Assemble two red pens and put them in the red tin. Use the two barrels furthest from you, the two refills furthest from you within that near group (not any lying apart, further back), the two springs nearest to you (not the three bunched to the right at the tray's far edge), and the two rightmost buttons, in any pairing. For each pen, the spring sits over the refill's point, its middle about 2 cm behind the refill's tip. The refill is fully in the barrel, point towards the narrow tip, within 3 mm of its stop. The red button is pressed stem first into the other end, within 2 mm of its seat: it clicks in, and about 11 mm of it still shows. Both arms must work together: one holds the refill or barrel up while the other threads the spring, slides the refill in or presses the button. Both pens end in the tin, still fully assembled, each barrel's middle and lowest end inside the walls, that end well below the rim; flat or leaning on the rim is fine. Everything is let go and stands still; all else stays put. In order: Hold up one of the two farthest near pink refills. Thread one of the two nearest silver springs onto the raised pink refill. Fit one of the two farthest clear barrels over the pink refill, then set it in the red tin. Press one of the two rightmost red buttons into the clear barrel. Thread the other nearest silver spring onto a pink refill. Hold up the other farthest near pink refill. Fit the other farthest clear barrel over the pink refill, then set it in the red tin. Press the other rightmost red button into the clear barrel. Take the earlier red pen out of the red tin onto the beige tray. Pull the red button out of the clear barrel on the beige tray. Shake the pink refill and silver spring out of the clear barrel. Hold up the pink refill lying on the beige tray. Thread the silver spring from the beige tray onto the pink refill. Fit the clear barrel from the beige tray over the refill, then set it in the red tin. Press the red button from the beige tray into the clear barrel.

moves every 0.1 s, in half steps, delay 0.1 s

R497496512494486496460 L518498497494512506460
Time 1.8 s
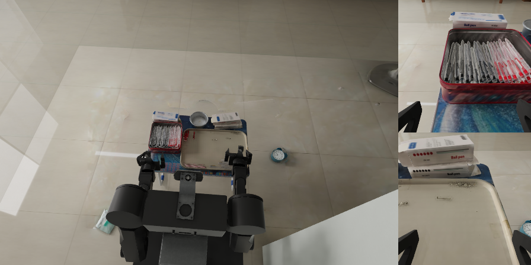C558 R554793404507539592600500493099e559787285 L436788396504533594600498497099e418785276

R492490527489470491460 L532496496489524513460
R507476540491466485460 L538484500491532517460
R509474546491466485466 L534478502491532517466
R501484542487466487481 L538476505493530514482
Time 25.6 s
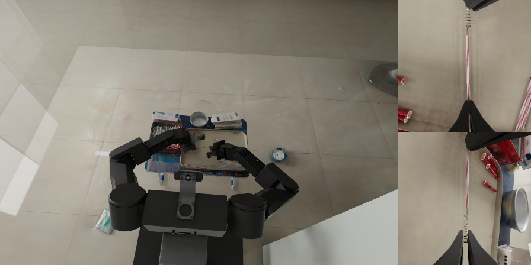C558 R515796410439561551486429569005e600749337 L491796406534594507519501402001e404743370

R492498499
R494498500
R496498500
R496498500
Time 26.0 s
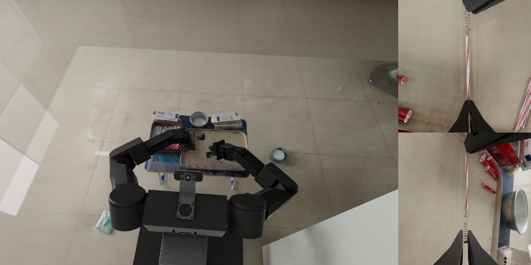C558 R514796410439561551487429569005e600749337 L491796406533594507519501402001e404743370

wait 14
R498498502
hold
hold
hold
hold
hold
hold
hold
R502502502
R504502502
R506502502
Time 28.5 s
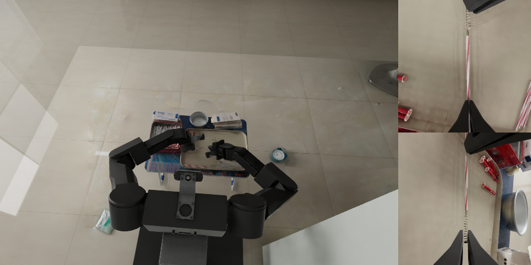C558 R514796410439561551487429569005e599749337 L490796406533594507519501402001e403743370

R508502501
R508502501
R508502501
R508502501
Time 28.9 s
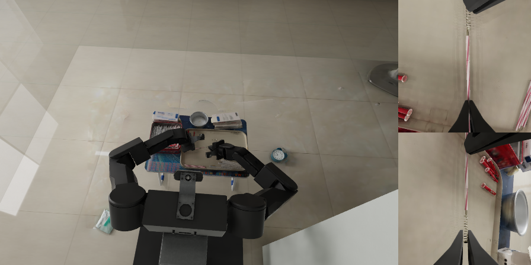C558 R514796411439560551487429569005e599749337 L490796407533594507519501402001e403743370

R508502501
R508502501
R508502501
R508502501
R508502501
R508502501
R506502502
R504500502
hold
R504500502
hold
hold
hold
hold
R498500502
R494500500
R494500500
R494500500
R494500500
R494500498
R494498498
R496500498
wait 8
R498500500
R498498502
hold
hold
hold
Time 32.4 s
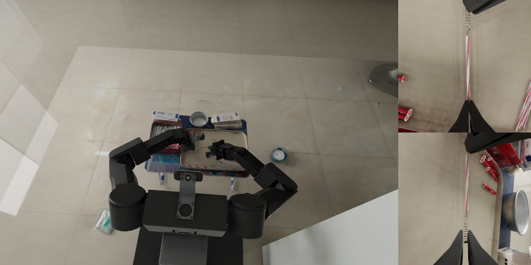C558 R514797411439561551487429569005e599749337 L490796406533594507519501402001e403743370

R498498502
R498498502
R498498502
R498496502
R498496502
R498496502
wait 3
R502498502
R506500502
R512502501
R514500503
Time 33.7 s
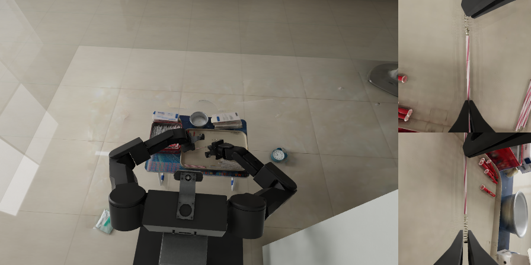C558 R513796411438560551487429569005e599750338 L490796406533594507519501402001e403743370

R514502503
R514500503
R514502503
R514502503
R514502503
R510502501
R510500501
R510502501
R510502501
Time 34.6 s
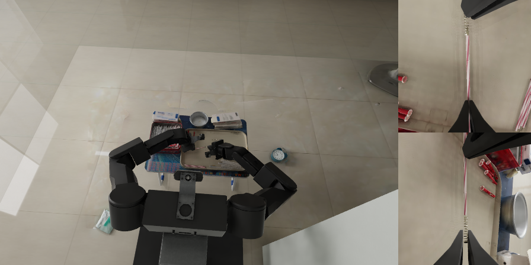C558 R513796411438560551487428569005e599749338 L490796406533594507519501402001e403743370

R506502500
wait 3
R502502498
R502502496
R498502496
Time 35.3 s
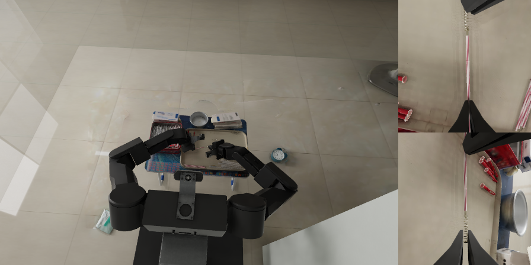C558 R514796411439560551486429569005e599749337 L490796406533594507519501402001e403743370

R491502493
R489502493
R489502493
R489502493
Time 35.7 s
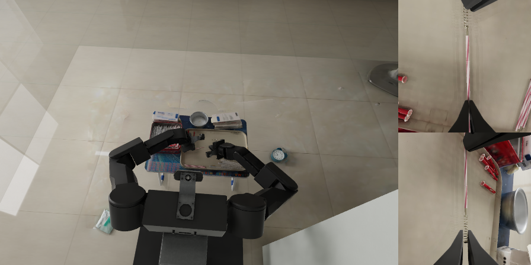C558 R514796411439561551486429569005e599749337 L490796406533594507519501402001e403743370

R489502493
R489502493
R490500495
R492498497
R494498496
R496498498
R496500498
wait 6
R498502498
hold
hold
hold
hold
hold
R498502498
R496502498
R494500498
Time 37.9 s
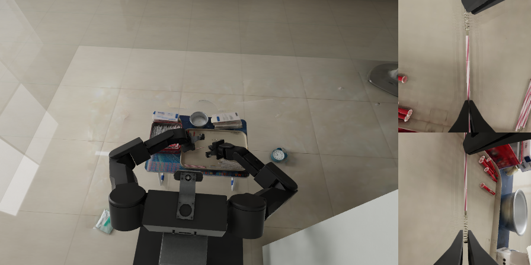C558 R513796411439561551486428569005e599749337 L490796406533594507519501402001e403743370

R494500498
R496500498
R496500498
R498500498
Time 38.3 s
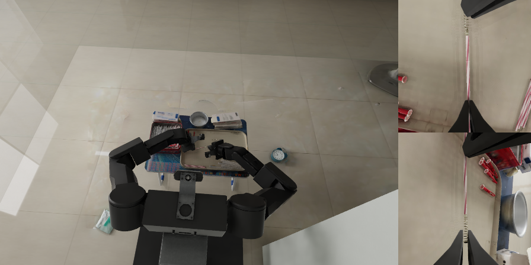C558 R513796411439560551486428568005e598750338 L490796406533594507519501402001e403743370

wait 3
R488500495
R478500493
R471500492
R482498495
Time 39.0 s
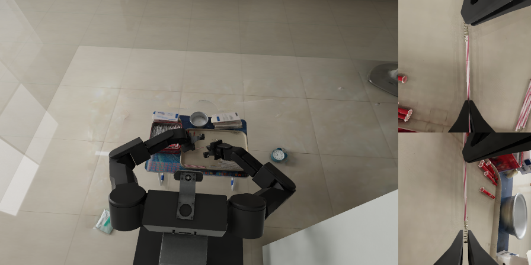C558 R510796410439560552487428568005e597751338 L490796406533594507519501402001e403743370

R490500497
R488500497
R482500495
R480500493
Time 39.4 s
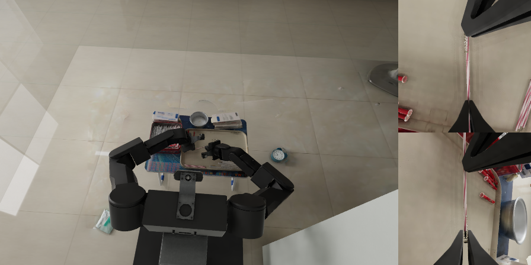C558 R508796410439560552487428568005e596752339 L490796406533594507519501402001e403743370

R482498495
R490498497
R494498496
R496498498
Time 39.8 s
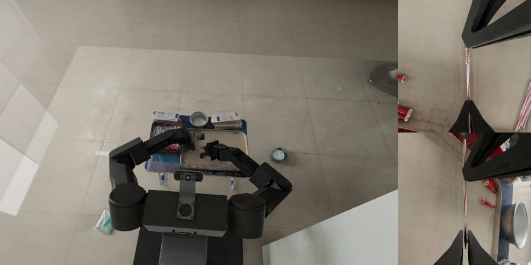C558 R506796409439560552487428568005e595753339 L490796406533594507519501402001e403743370

R496498498
R496498498
R496498498
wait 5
R498500498500500500514
R498500498500500500514
R500500500500500500509
R508502503
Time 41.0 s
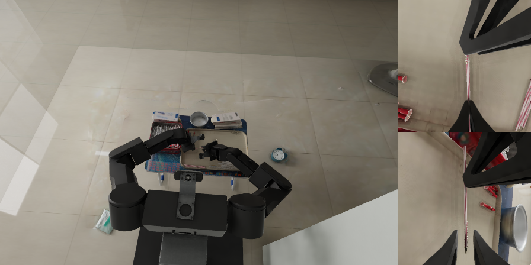C558 R504796409439560551486428568017e595752339 L490796406533594507519501402001e403743370

R508502505
R508502505
R534496502
R560490500
R584494493488508497500
R587496488474516496500
